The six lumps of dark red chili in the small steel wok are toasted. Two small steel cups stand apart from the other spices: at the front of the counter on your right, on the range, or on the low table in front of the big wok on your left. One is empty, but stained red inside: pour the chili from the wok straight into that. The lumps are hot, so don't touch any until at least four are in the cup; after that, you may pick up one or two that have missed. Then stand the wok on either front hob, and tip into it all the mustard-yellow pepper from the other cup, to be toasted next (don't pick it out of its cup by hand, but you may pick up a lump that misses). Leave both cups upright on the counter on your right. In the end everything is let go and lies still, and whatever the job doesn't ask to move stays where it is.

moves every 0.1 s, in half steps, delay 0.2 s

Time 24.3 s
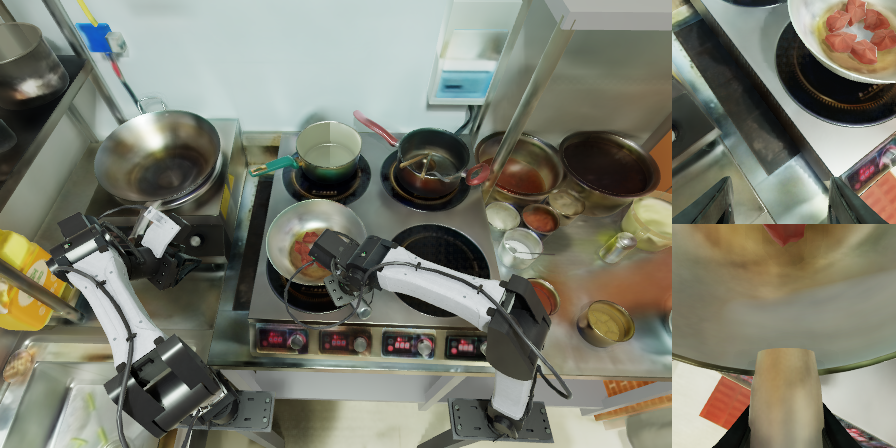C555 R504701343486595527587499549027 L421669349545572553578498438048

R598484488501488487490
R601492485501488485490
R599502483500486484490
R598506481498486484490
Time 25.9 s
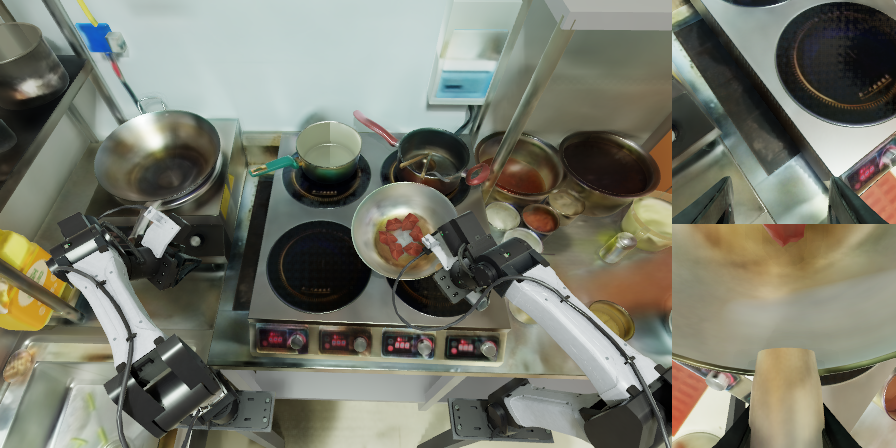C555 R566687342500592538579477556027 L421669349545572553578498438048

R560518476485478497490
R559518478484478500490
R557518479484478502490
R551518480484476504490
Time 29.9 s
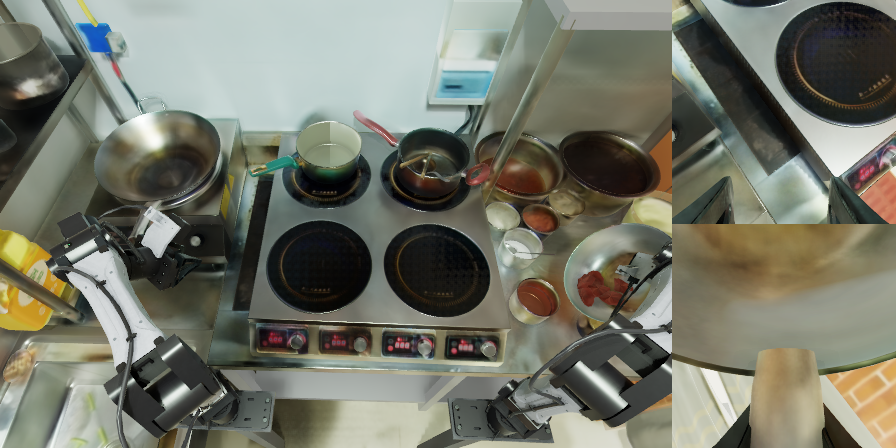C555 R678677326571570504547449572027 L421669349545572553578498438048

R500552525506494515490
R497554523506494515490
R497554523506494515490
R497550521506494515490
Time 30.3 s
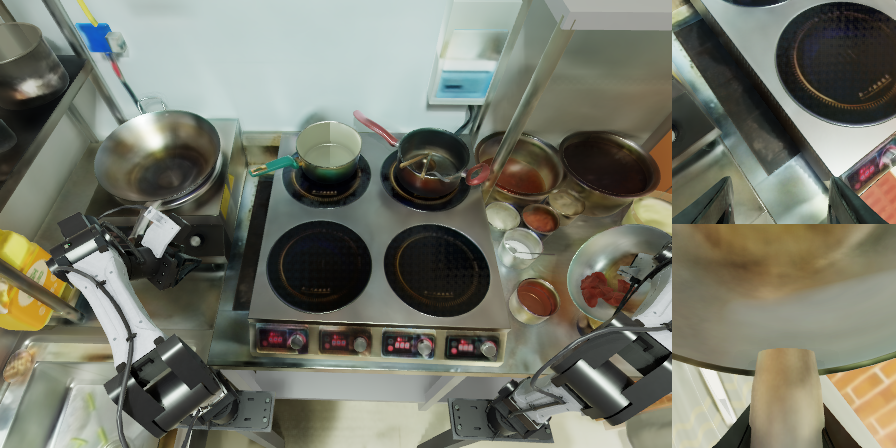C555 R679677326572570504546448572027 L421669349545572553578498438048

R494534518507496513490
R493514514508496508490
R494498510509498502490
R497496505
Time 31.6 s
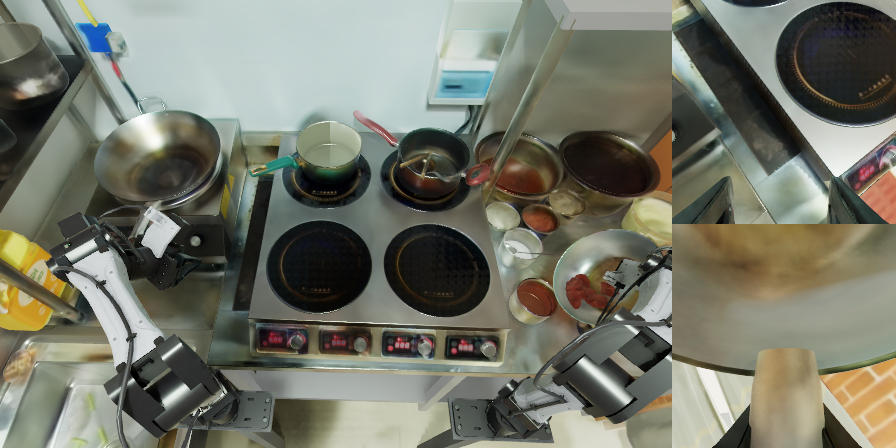C555 R674690328570571505546450573027 L421669349545572553578498438048

R478470513500504455490
R484448510504508454490
R485440508504510454490
R481442505502512456490
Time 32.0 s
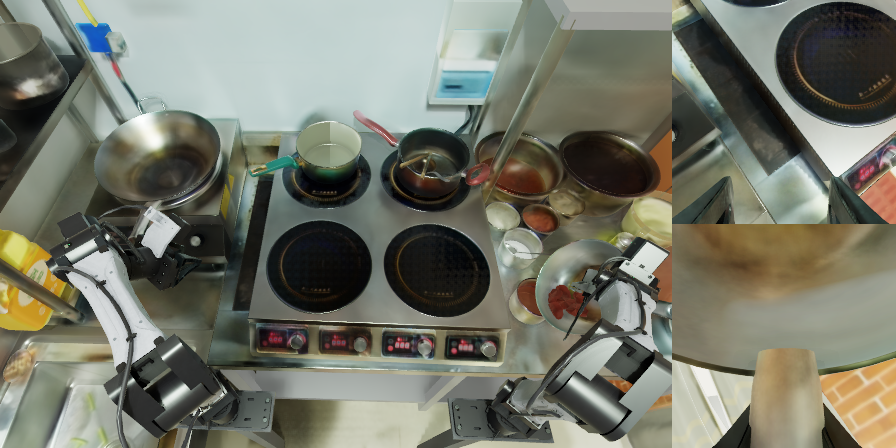C555 R665694331578562507536447577027 L421669349545572553578498438048

R478448501501512459490
R474452496499514461490
R473456492499514461490
R487458489501516467490
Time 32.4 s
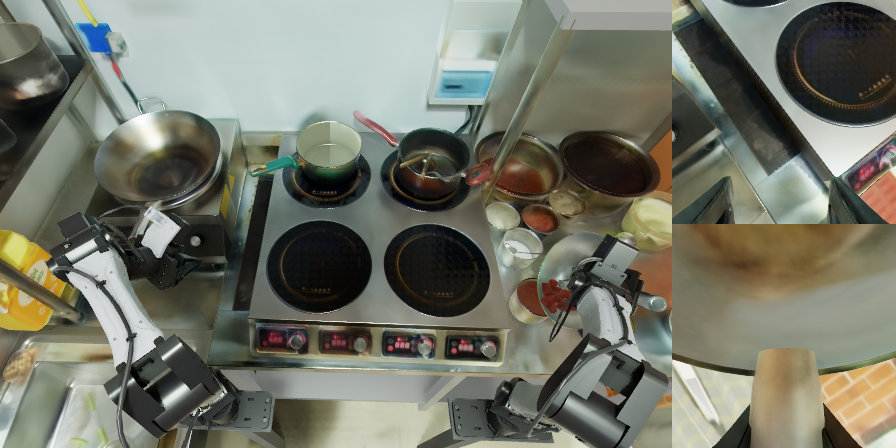C555 R659691334586551509526443578027 L421669349545572553578498438048

R489458488501516469490
R493456489501518469490
R489456488501516469490
R493460487502516473490
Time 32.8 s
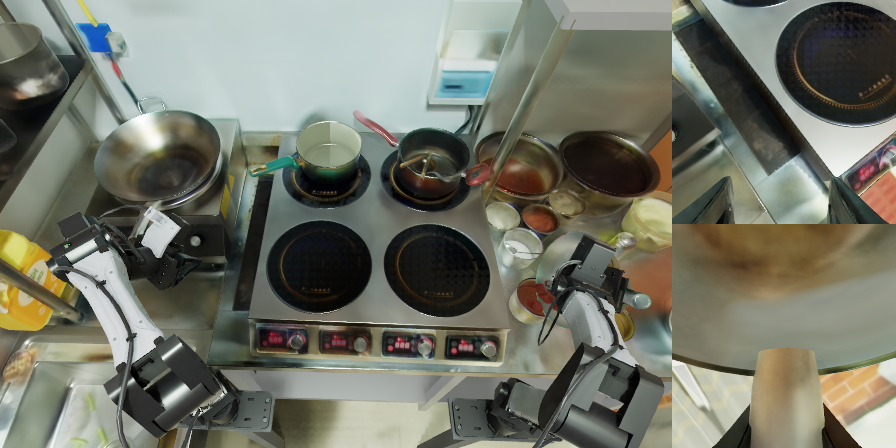C555 R655689334590543508520442579027 L421669349545572553578498438048

R494462485502516473490
R494464485500518473490
R492466485500516473490
R491466486500516473490
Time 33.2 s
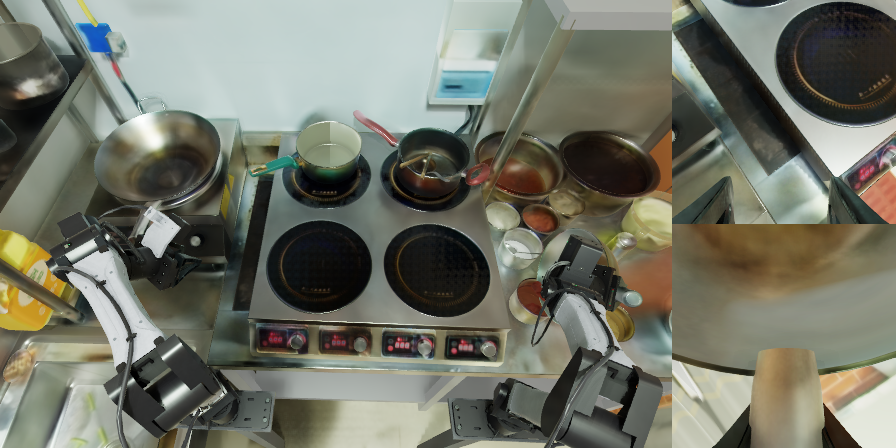C555 R652688335592538509517441579027 L421669349545572553578498438048

R494466483498516476490
R499466480499518480490
R505468478498518482490
R505472478498516484490
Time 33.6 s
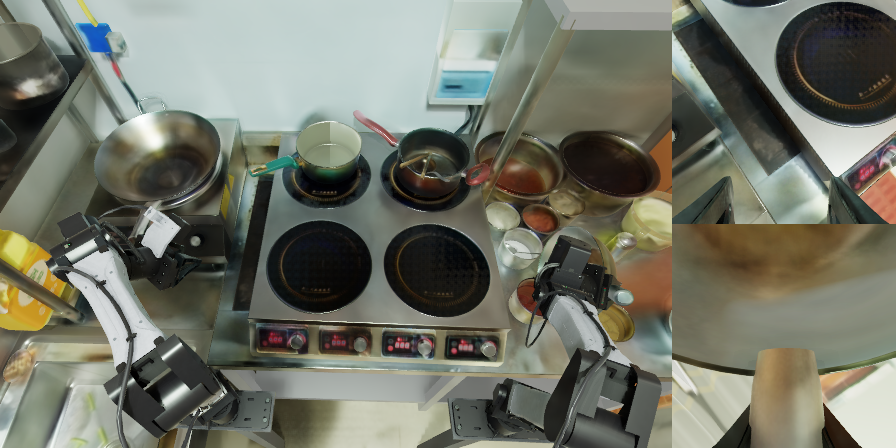C555 R650687336594533509513439578027 L421669349545572553578498438048

R506474480498516484490
R506476480497516486490
R506478480497514488490
R504484481496512491490
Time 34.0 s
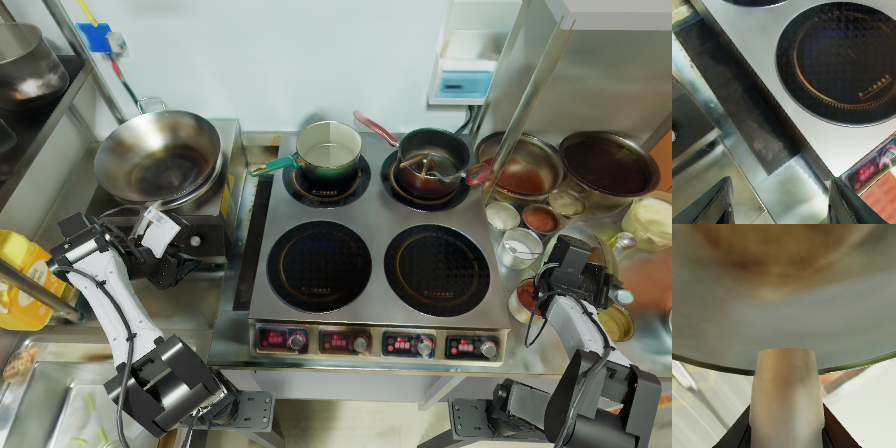C555 R650686336595531508513438578027 L421669349545572553578498438048

R503486485496510493490
R502490489497508495490
R501494494
R501496498
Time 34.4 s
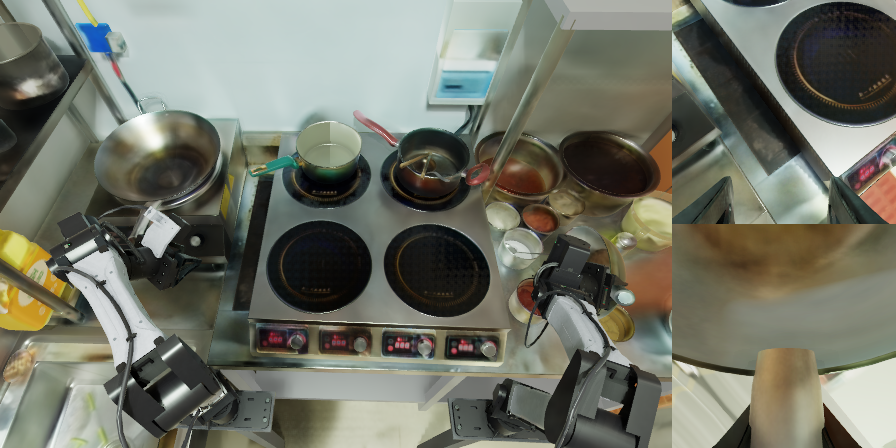C555 R651684334596527503515439578027 L421669349545572553578498438048

hold
hold
hold
R501480504501496504490
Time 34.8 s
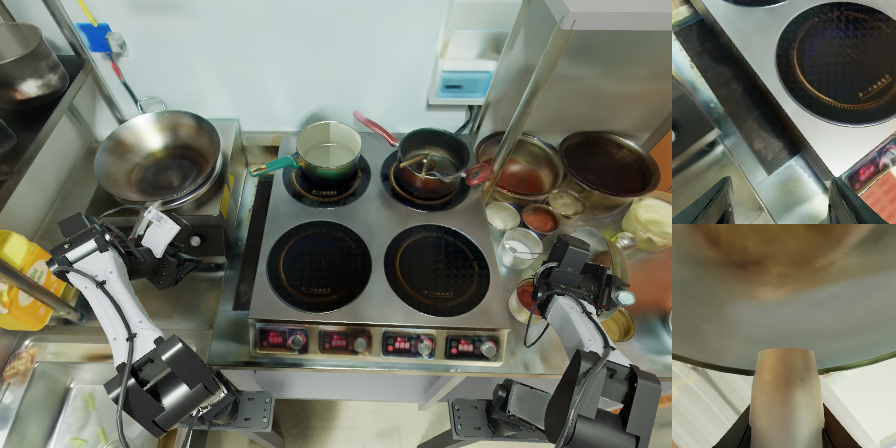C555 R651684333596526502515439578027 L421669349545572553578498438048

R503460505502496508490
R494440510504492516490
R487434513507488523490
R471446517508484533490
R460466515506482542490
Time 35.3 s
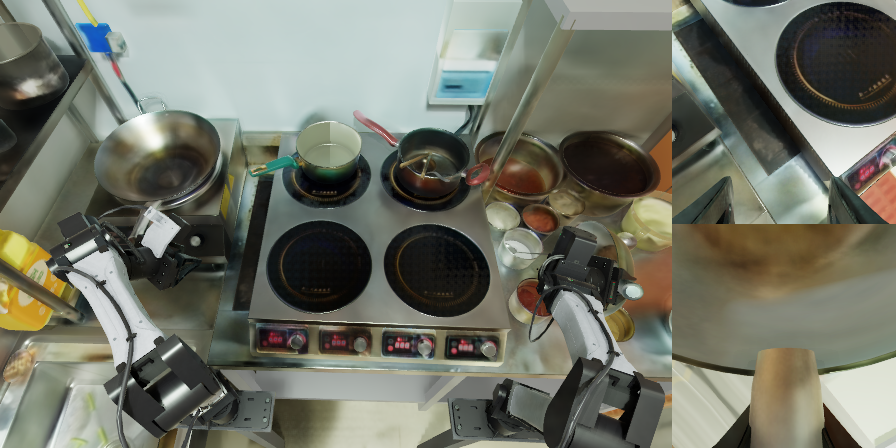C555 R650672335596529505515437576027 L421669349545572553578498438048

R447490520500478551490
R438506525498474560490
R433522528497474564490
R432536532493476567490
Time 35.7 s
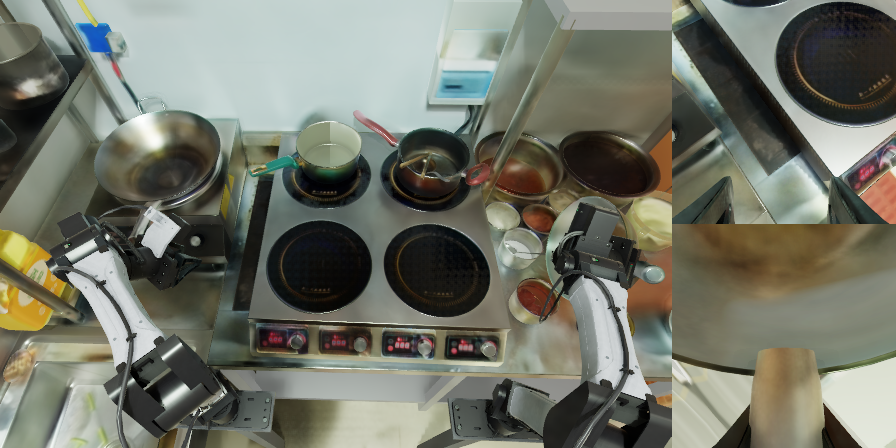C555 R646662339590541514518435574027 L421669349545572553578498438048

R430552533491476568490
R428560533490476570490
R425564532490478570490
R424566534490478570490
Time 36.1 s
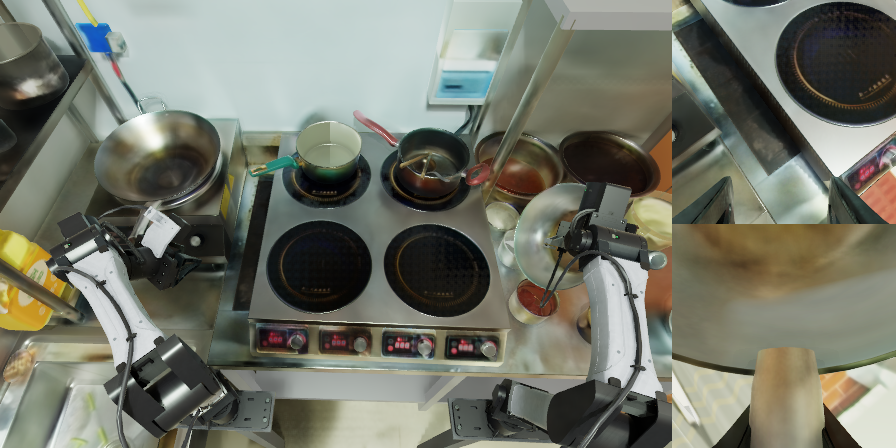C555 R639662344575561523526440575027 L421669349545572553578498438048

R422572535490480572490
R419576533490480572490
R414582528489480575490
R410586527487478575490
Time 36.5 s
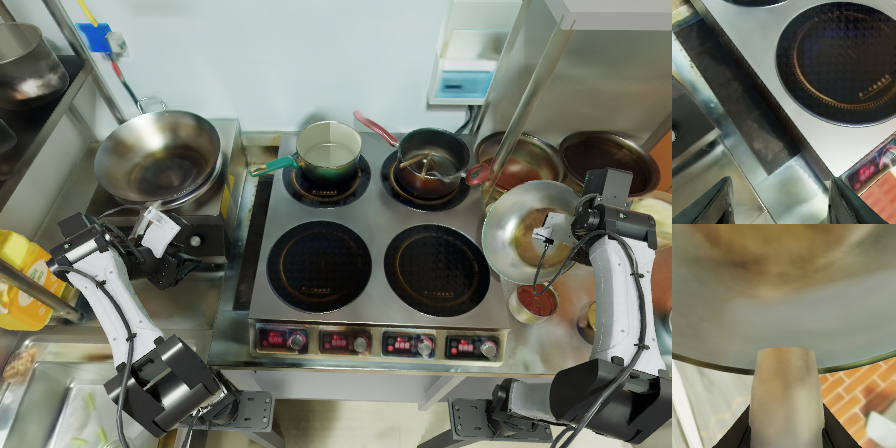C555 R631668351554580527534450580027 L421669349545572553578498438048

R405590524485478577490
R402594521483480578490
R397596516483480578490
R392596511483480578490
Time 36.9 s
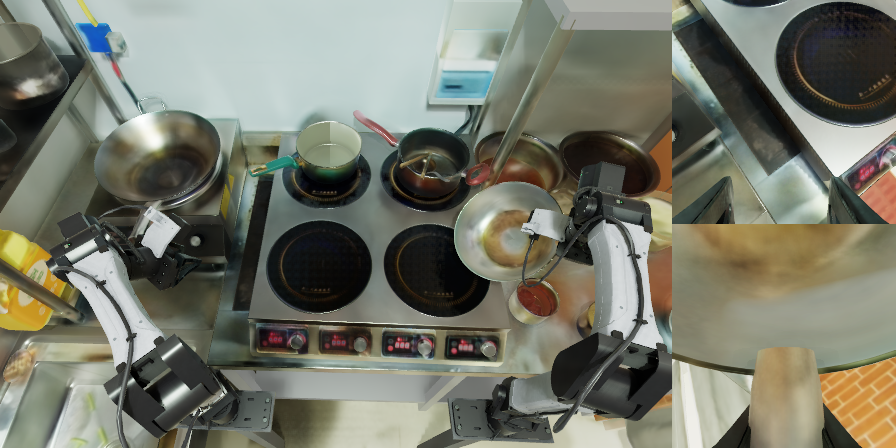C555 R625677356535590527537460584027 L421669349545572553578498438048

R388596505481480578490
R385602498479480579490
R385610492475482580490
R386612486475482580490
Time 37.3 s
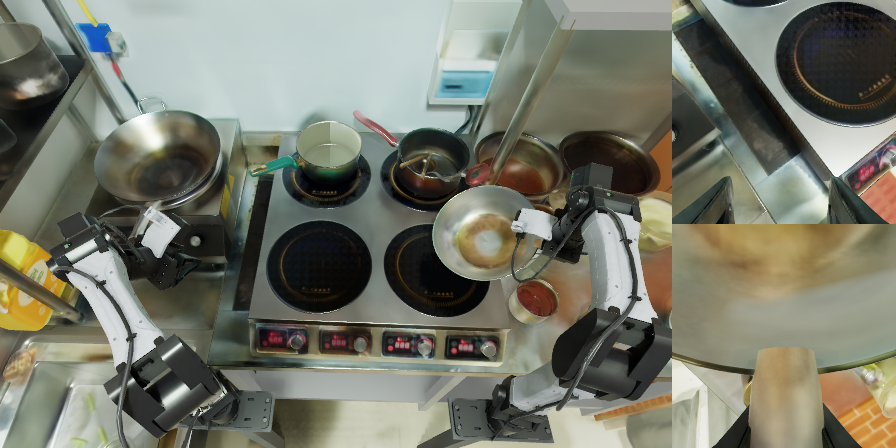C555 R617688361514596524539473588027 L421669349545572553578498438048

R389608481477482577490
R394598477478484573490
R402572476482486566490
R409564472483486561490
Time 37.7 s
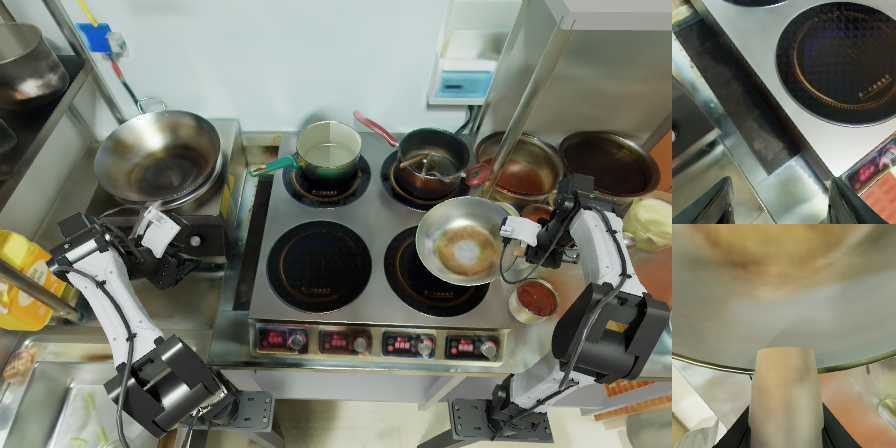C555 R612702362499598518539484591027 L421669349545572553578498438048

R415556469485488559490
R416554464485488557490
R415554462482488555490
R417550460482490554490
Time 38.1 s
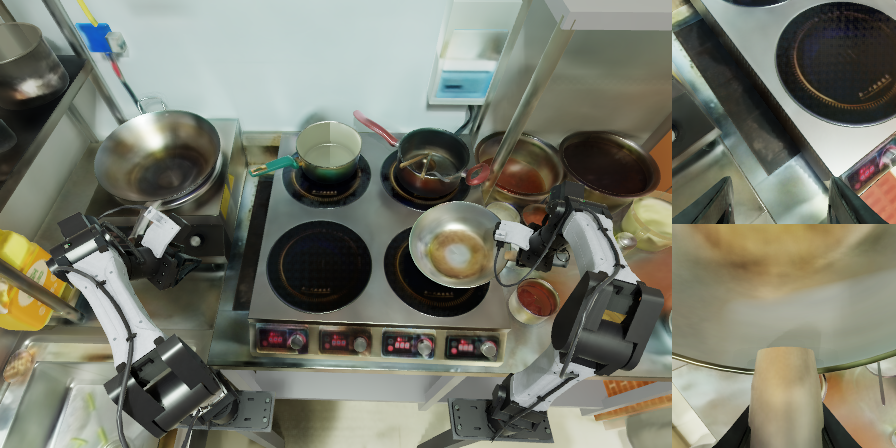C555 R611707364495598518538485591027 L421669349545572553578498438048

R419546459484490553490
R422546455483490551490
R423548452481490550490
R425550450478490548490
